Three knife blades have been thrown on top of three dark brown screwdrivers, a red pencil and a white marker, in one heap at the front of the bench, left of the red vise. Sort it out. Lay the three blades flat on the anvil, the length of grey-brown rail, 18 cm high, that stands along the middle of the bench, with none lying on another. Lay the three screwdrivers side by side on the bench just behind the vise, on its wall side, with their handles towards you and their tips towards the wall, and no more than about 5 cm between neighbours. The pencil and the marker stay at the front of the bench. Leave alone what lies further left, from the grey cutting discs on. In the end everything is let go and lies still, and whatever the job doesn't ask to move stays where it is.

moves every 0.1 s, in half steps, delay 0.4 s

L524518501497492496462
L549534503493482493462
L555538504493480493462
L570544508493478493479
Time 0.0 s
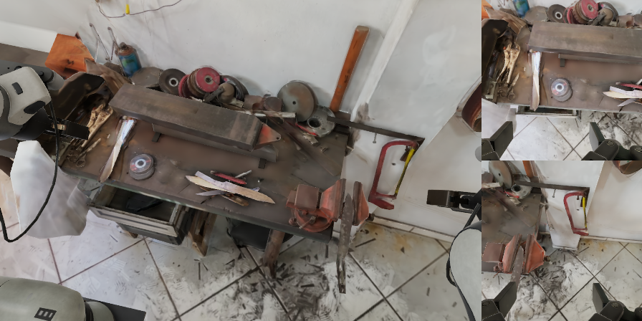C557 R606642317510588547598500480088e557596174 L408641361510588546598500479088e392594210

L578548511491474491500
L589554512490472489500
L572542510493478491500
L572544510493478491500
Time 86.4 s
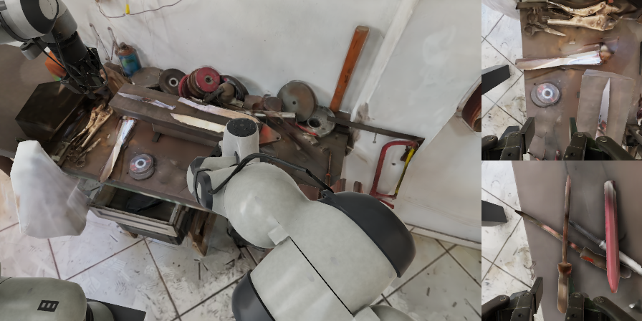C557 R498732364494600500545502589032e525595272 L401665416513599497526500597043e401573302

R498522527503500493500
R500522526503500493500
R501522522503498493500
R504522514
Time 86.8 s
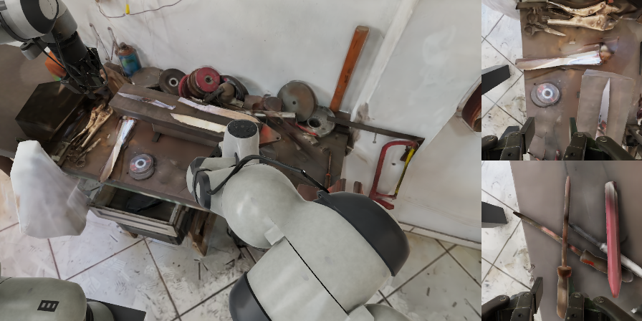C557 R497733365493600501545503589032e524596273 L401665416513599497526500597043e401573302

R507518505
R506510499
R504500497
R501492496
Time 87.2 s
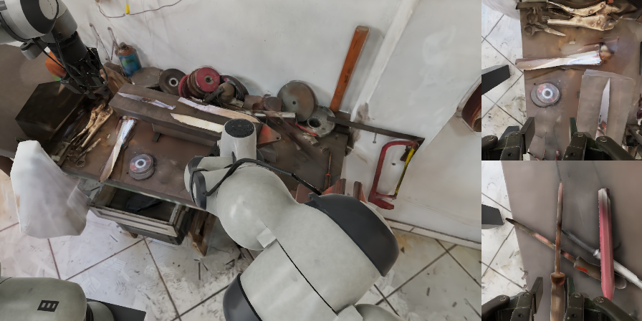C557 R497734368494600503545500590032e522598273 L401665416513599497526500597043e401573302

R501490494
R499492494
R499492492
R499492492
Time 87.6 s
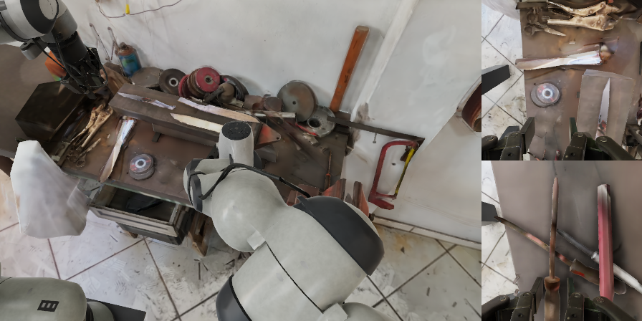C557 R497737369497600503544499590032e520601274 L401665416513599497526500597043e401573302

R499492492
R499492492
R499494492
R501496492
R503498493
R503502493
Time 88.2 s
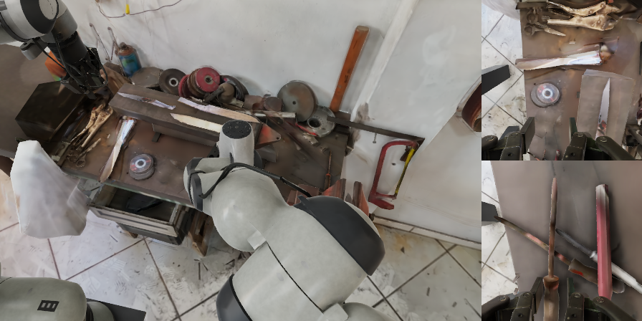C557 R497737369496600502544499590032e520601274 L401665416513599497526500597043e401573302

R503502493
R501502496
hold
hold
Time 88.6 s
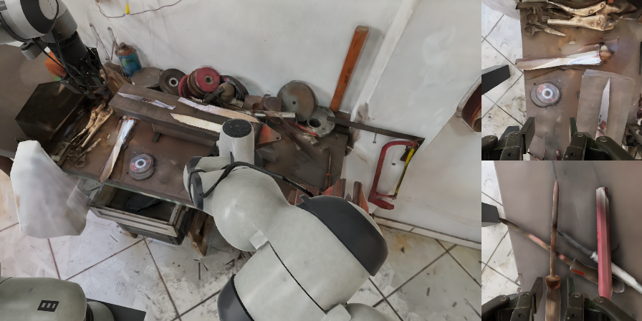C557 R497736369496600502544500590032e520600273 L401665416513599497526500597043e401573302

hold
hold
R501500504
R501500504
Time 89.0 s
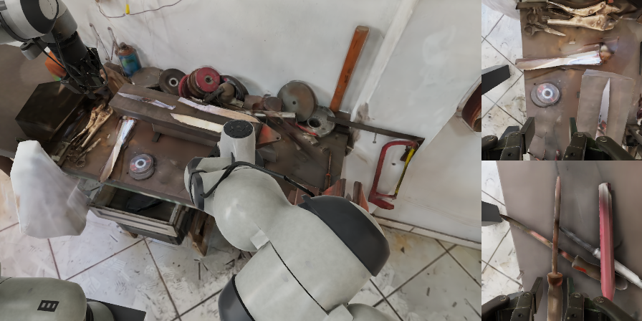C557 R497736368496600502544500590032e521600273 L401665416513599497526500597043e401573302

R501500504500500500476
R501500504500500500476
R501500504500500500477
R501500504500500500490
R501500504500500500490
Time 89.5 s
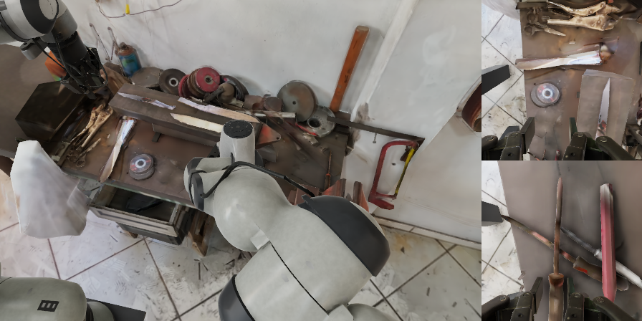C557 R497736367496600502544501590032e521600273 L401665416513599497526500597043e401573302

R501500504500500500490
R501500504
hold
hold
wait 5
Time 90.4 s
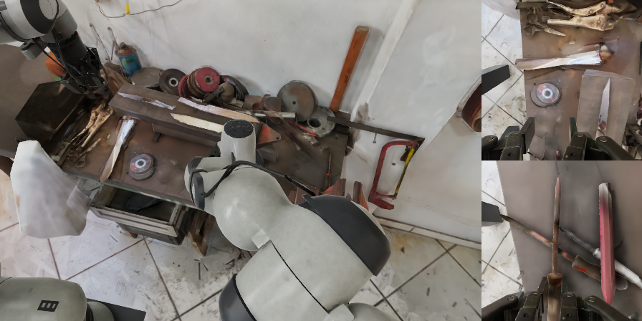C557 R497736368495600502544501590019e521599273 L401665416513599497526500597043e401573302

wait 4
R499486496
R499470492
R495432482500508498490
R494398471500514498490
R512368456498530498490
R532354441496540499490
R574370435492548501490
R608390434492552501490e578410424
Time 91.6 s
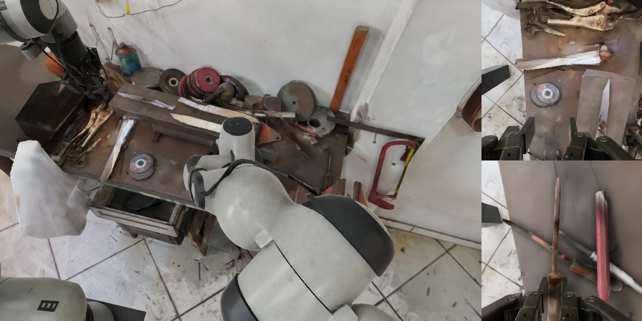C557 R496732369495600503544499590019e522597272 L401665416513599497526500597043e401573302

R619422439490548501490e576426441
R615446443490544501490
R600462447492540501490
R564478455492528501490
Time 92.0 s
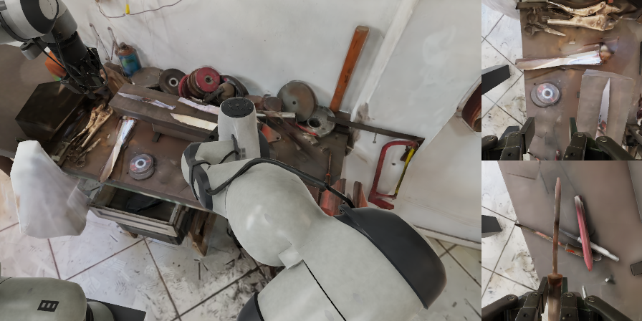C557 R502710367497600505561498579019e529586263 L401665416513599497526500597043e401573302

R561478457494528501490
R563474459494530501490
R575468461494534499490
R555476462494526501490e555472474
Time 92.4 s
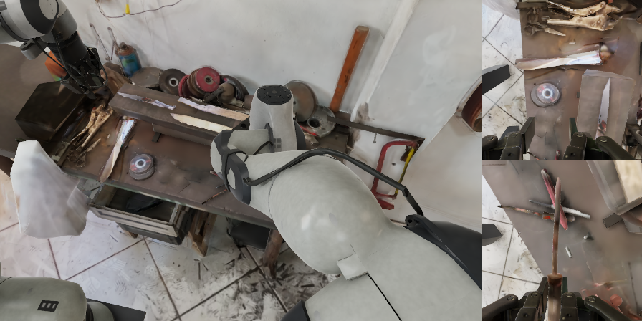C557 R517702364497600504574499568019e538579258 L401665416513599497526500597043e401573302

R557476464493526505490
R562476467493528505490
R575474471492534503490
R552482470492526503490
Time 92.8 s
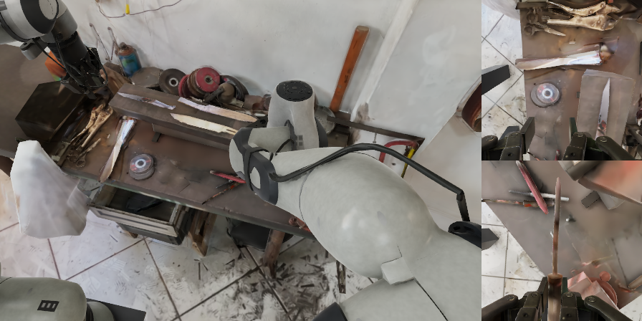C557 R530697363499600505583498556019e545575255 L401665416513599497526500597043e401573302

R549492487493528505490
R549500503492530503490
R564500521492534501490
R566504541494536501490
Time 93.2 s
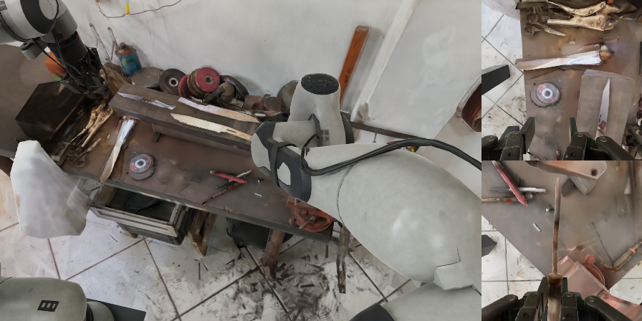C557 R539692362500600505588498547019e551572253 L401665416513599497526500597043e401573302

R561504560494538499490
R557510571493538497490
R540518553493528493490
R538530557492526489490
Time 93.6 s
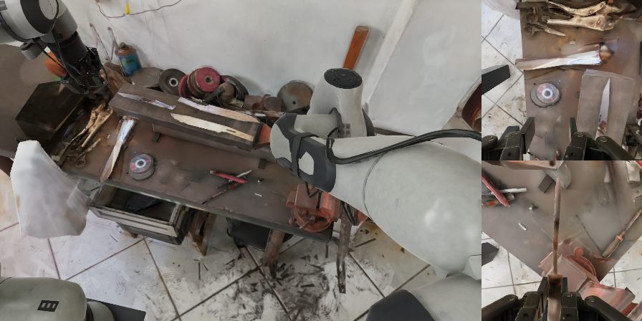C557 R550691365497600504594501534019e555572255 L401665416513599497526500597043e401573302

R537540561492528489490
R543542575495532491490
R537536561495526493490
R534554554493528493490
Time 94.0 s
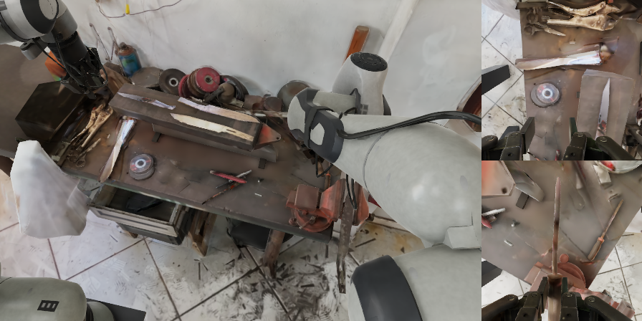C557 R557690374495600504598504519019e552575262 L401665416513599497526500597043e401573302

R525570547493530495490e432578572
R521584548495534497490e436584576
R516598538495536495490
R510610529495538493490
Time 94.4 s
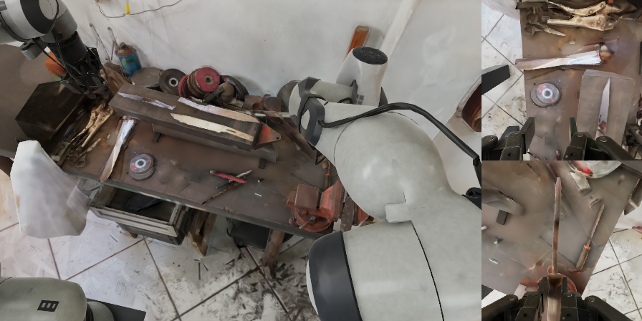C557 R564694382498600504600502508019e545581271 L401665416513599497526500597043e401573302

R503614522497538494490
R501586520499530494490
R503584518501524494490
R503580520501520496490
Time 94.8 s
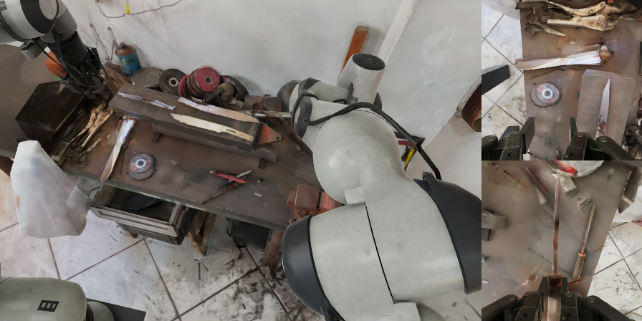C557 R566705386498600502600503494019e539589278 L401665416513599497526500597043e401573302

R503580520502520498490
R505576518502518498490
R506568517504514497490
R505558518504512497490
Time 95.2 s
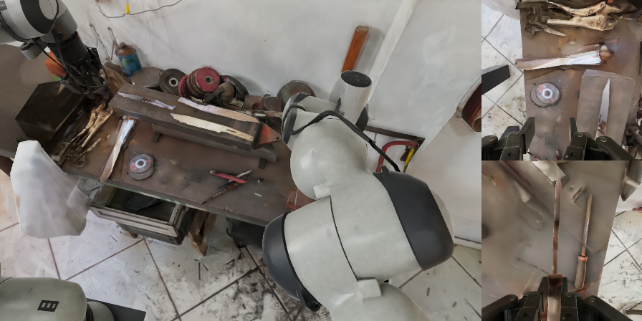C557 R566718386499600501599501484019e535596284 L401665416513599497526500597043e401573302

R503548518504510497490e470548518
R501540518504508497490e472546516
R503534520504506497490
R503532518503504495490
